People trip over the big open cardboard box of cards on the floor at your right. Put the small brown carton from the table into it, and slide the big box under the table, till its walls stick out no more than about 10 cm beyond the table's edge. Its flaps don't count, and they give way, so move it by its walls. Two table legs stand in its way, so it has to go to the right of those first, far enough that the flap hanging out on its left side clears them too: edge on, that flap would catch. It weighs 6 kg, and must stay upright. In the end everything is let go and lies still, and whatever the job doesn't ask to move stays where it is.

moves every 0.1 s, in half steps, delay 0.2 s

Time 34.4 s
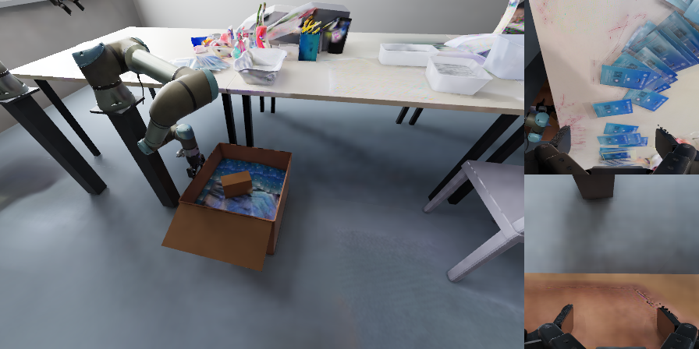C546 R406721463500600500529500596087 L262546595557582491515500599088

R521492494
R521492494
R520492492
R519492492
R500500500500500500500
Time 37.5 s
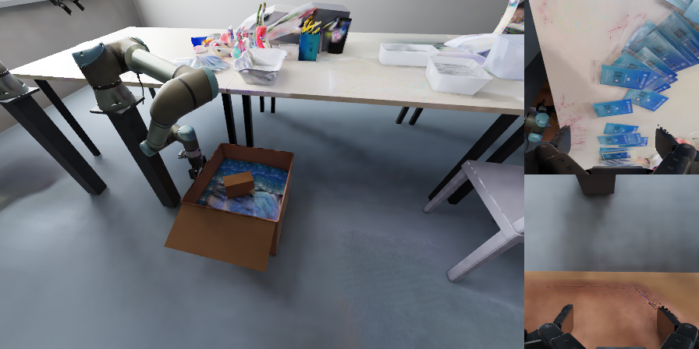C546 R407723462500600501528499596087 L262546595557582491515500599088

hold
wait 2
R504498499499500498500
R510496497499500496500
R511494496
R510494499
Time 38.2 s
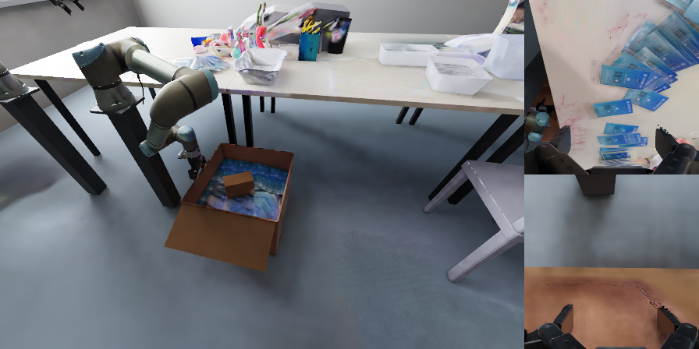C546 R407723462501600500528500596087 L262546595557582491515500599088

R510492497
R511492496
R513492496
R515492495
R519492494
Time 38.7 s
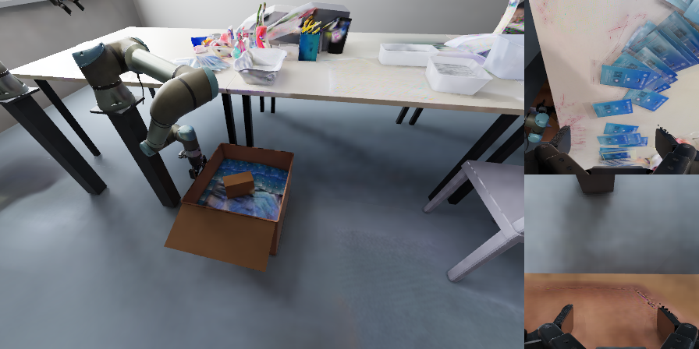C546 R408723462500600501529499596087 L262546595557582491515500599088

R520490492
R520490492
R500500500500500500500
R500500500
R483510505
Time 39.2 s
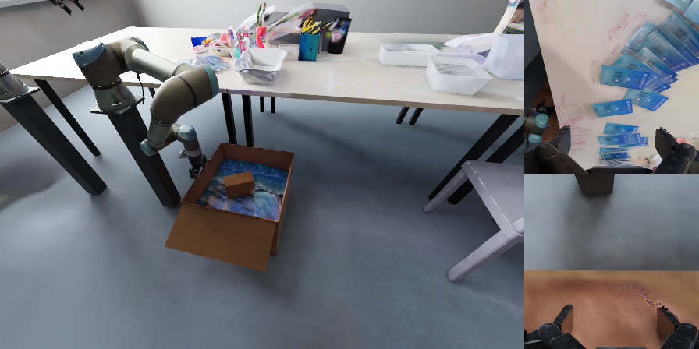C546 R409722462500600501529499596087 L262546595557582491515500599088

R494504500
R494504500
hold
hold
hold
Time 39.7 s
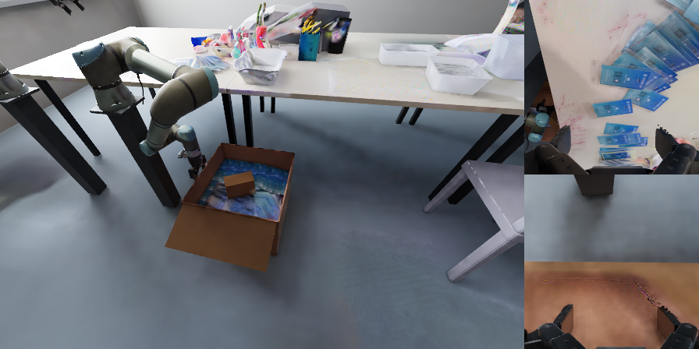C546 R407723463500600501529499596087 L262546595557582491515500599088

R506498498
R511496496498498499500
R513494496
R511492496
R511492496
R510492497
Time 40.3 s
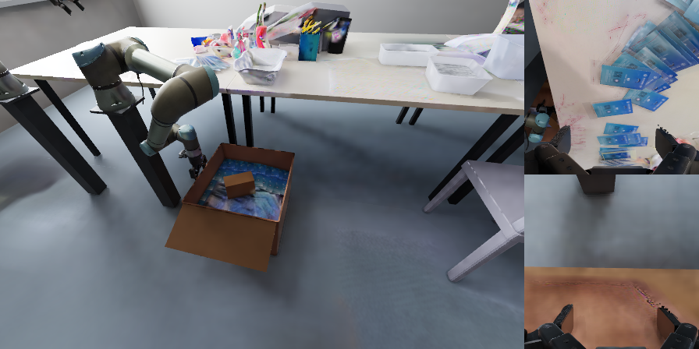C546 R409722462500600500528500596087 L262546595557582491515500599088

R510494497
R511492496
R515492495
R517492495
R520492492
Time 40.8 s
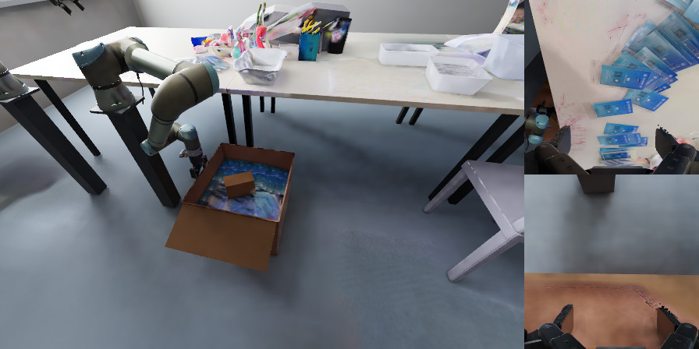C546 R410721462499600500528500596087 L262546595557582491515500599088

R520490492
R522490491
R521490494
R521490494
R521490494
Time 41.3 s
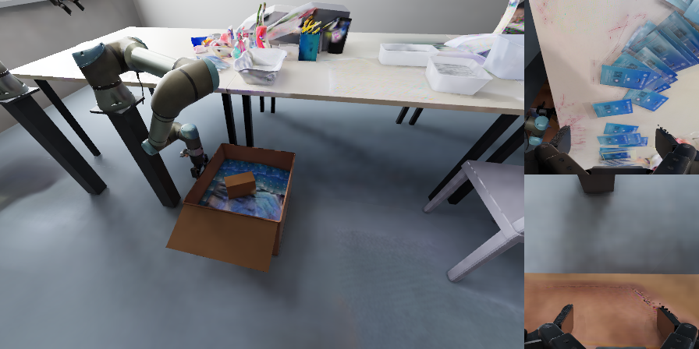C546 R411720462499600500528500596087 L262546595557582491515500599088

R520490492
R522490491
R522490491
R500500500500500500500
R500500500
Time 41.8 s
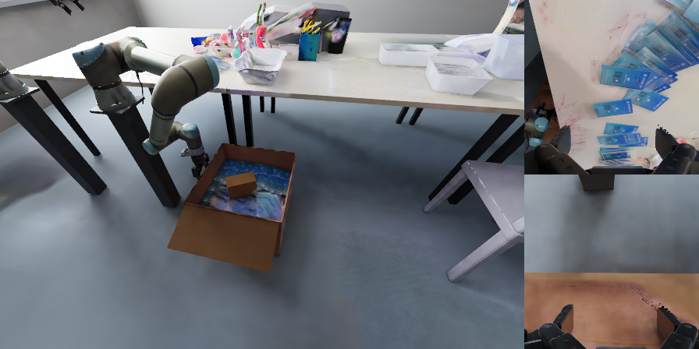C546 R412719462499600501528500596087 L262546595557582491515500599088

R483510505
R490506503
R492504502
hold
hold
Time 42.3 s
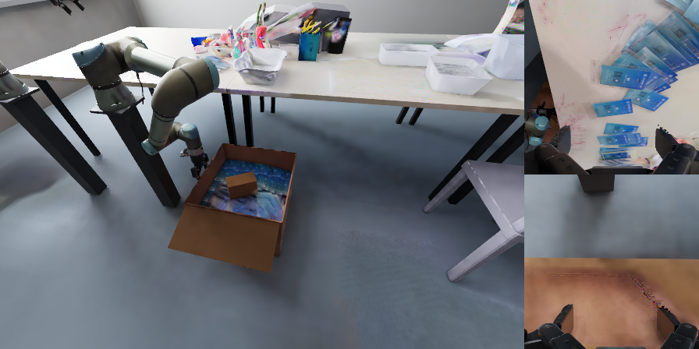C546 R411720462499600500528500596087 L262546595557582491515500599088

R498512499
R494524495499500498500
R494532494
R497520497
R506506498
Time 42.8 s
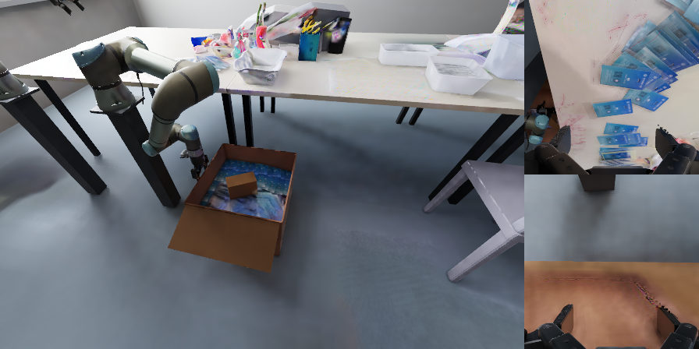C546 R411723461499600500528500596087 L262546595557582491515500599088

R510496497
R513494496
R513492496
R511492496
R511492496
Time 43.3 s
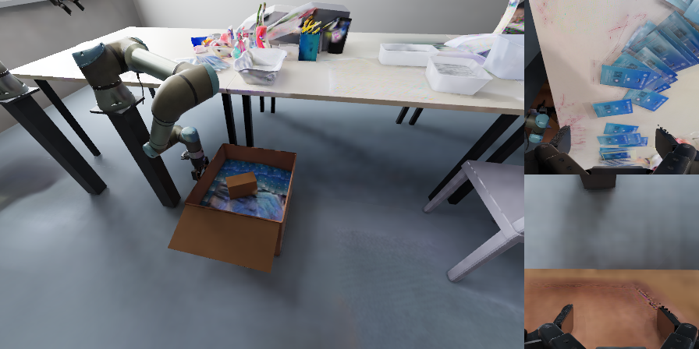C546 R412724461500600500528500596087 L262546595557582491515500599088

R510494499
R512494498
R515492495
R517490495
R520490492
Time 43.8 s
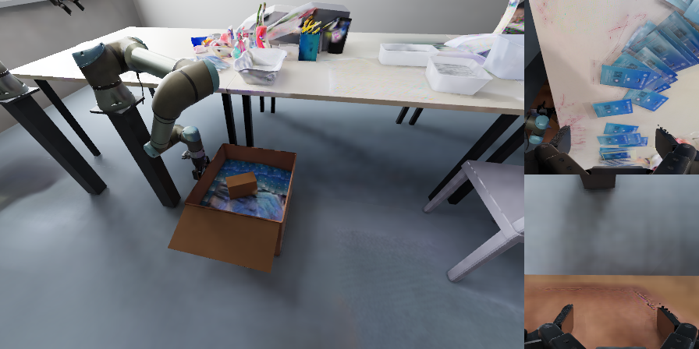C546 R413723461499600501528500596087 L262546595557582491515500599088

R520490492
R522490491
R522490491
R522490491
R522490491
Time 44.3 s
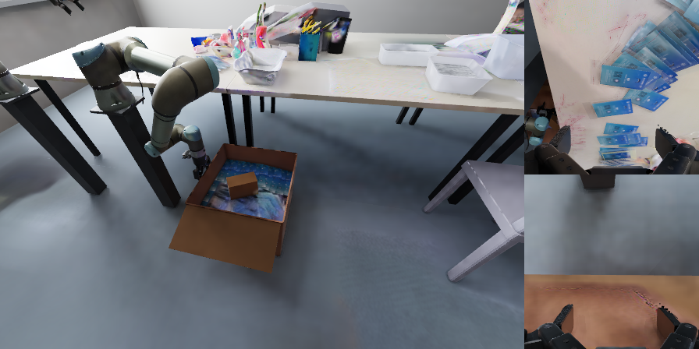C546 R414722460498600501528500596087 L262546595557582491515500599088

R522490491
R523490493
R523490493
R523490493
R522490491
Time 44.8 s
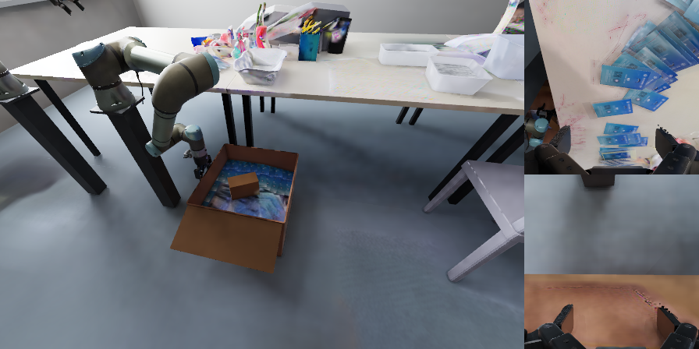C546 R416721460498600501528500596087 L262546595557582491515500599088

R500500500500500500500
R500500500
R485510505
R489506504
R492504502
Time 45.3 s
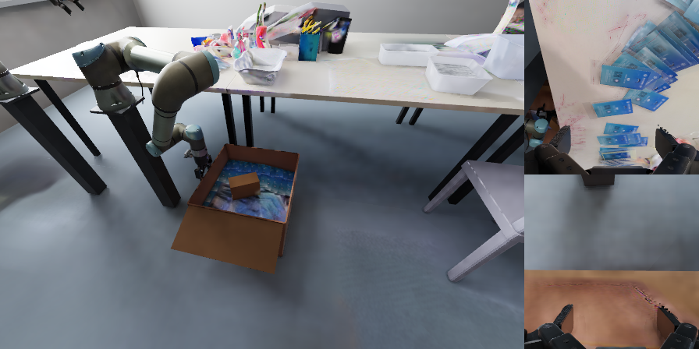C546 R416720460498600501528500596087 L262546595557582491515500599088

hold
hold
hold
R500512500499500498500
R498524499498500494500
R498524499
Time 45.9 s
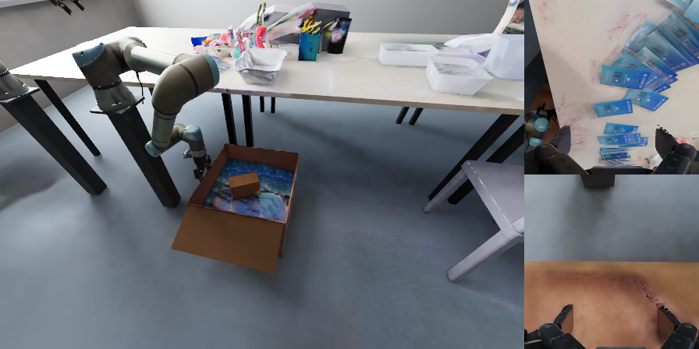C546 R415721460498600501528500596087 L262546595557582491515500599088

R503510497
R510498497
R513494496
R513494496
R511494496
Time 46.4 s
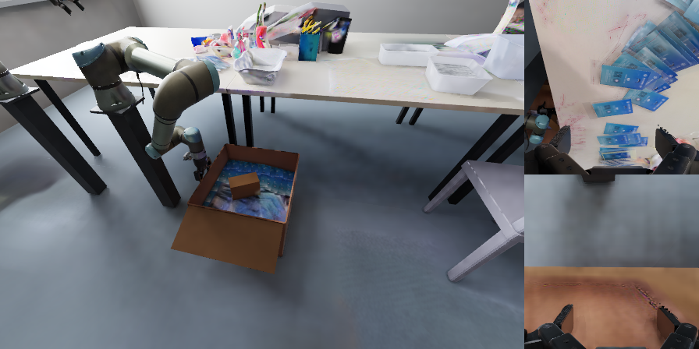C546 R415724460500600500528500596087 L262546595557582491515500599088

R511494496
R511492496
R513492496
R517490495
R519492494
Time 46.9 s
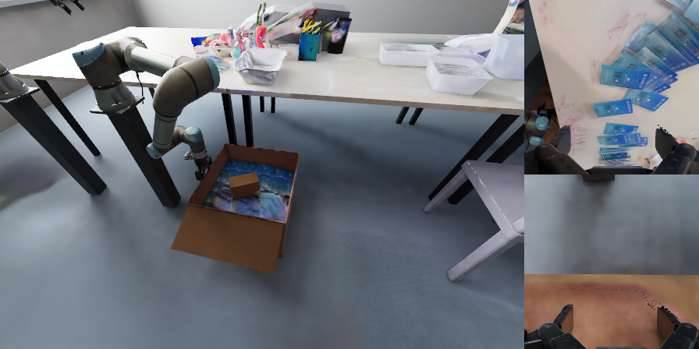C546 R416723460500600501528500596087 L262546595557582491515500599088

R520490492
R522490491
R524490490
R522490491
R522490491
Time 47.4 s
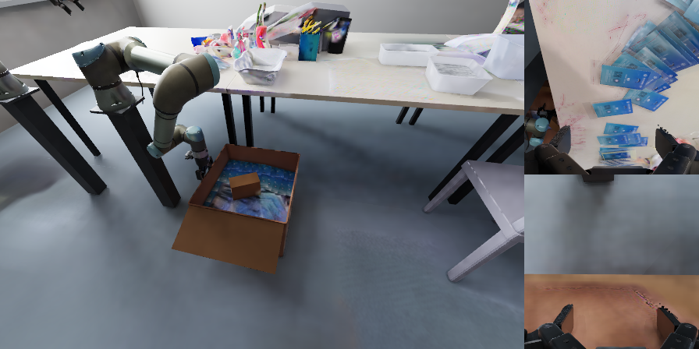C546 R418722460499600501528499596087 L262546595557582491515500599088

R524490490
R500500500500500500500
R500500500
R490504503
R494500502
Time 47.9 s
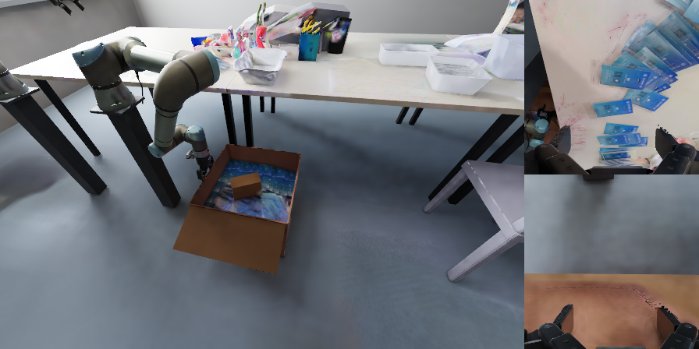C546 R419722459499600501528499596087 L262546595557582491515500599088

hold
hold
hold
hold
R506498498499500498500
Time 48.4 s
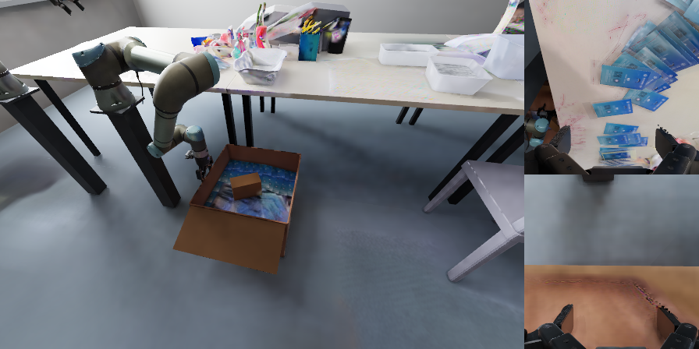C546 R418722460499600501528499596087 L262546595557582491515500599088

R510496497499498496500
R513496496
R511494496
R511494496
R513492496
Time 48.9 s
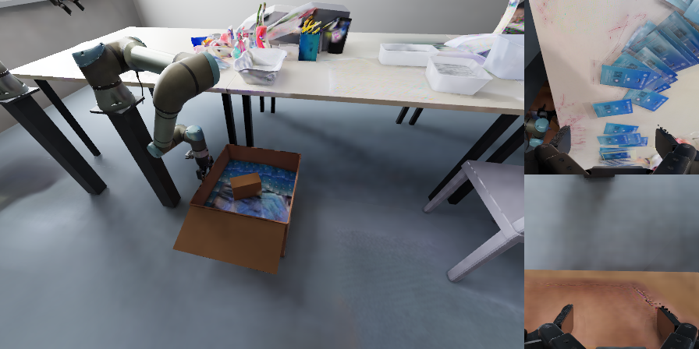C546 R419721459501600500527499596087 L262546595557582491515500599088

R515492495
R517492495
R521490494
R523490493
R524490490
